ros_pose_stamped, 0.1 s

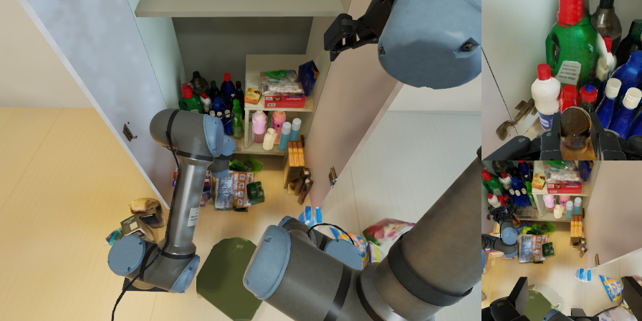R 251 -237 1168, 47 2 -88, 3 -100 -1, 88. L 688 181 431, 76 43 -50, 50 -87 1, 28. Camera -169 -44 1474, 53 3 -85, 3 -100 -2
right_pose: {position: {x: 0.2508, y: -0.2371, z: 1.1681}, orientation: {x: -0.970, y: -0.013, z: -0.243, w: 0.008}}
right_gripper: {position: 0.0876}
left_pose: {position: {x: 0.6878, y: 0.1813, z: 0.4307}, orientation: {x: -0.836, y: -0.223, z: -0.485, w: 0.126}}
left_gripper: {position: 0.0284}

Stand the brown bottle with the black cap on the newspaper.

left_pose: {position: {x: 0.6939, y: 0.1574, z: 0.4276}, orientation: {x: -0.844, y: -0.188, z: -0.491, w: 0.105}}
left_gripper: {position: 0.0000}
